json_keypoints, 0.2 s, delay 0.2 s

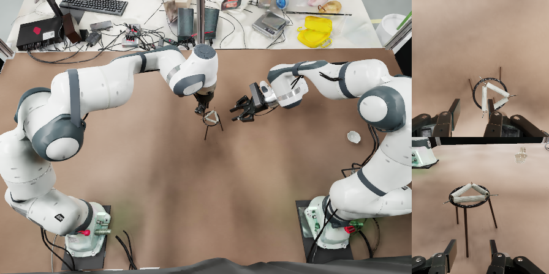R 457 -135 114, -12 84 -53, 99 12 -3, 47. L 412 10 238, 1 0 -100, 91 -41 1, 40. Camera -146 28 1152, 42 -2 -91, -3 -100 1
{"right": {"points": [471.4, -235.9, 177.4, 424.2, -138.7, 115.4, 490.3, -130.9, 113.3]}, "left": {"points": [410.9, 9.9, 358.0, 439.6, -2.4, 238.3, 384.5, 22.3, 237.7]}}

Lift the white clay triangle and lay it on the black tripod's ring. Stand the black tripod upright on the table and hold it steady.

{"right": {"points": [460.7, -240.4, 185.4, 409.2, -145.8, 123.0, 474.6, -136.3, 118.6]}, "left": {"points": [410.8, 12.0, 362.5, 437.5, -0.7, 242.4, 382.7, 24.2, 242.7]}}
